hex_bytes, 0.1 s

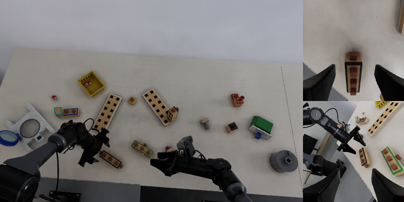R 26 790 107, -90 38 22, 44 76 47, 55. L -206 915 151, 21 97 -13, 55 -1 84, 66. Camera 966, 0 92 39, 100 0 0

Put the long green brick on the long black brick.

80080080080080080070E76A9177D57BB7FC7FE548
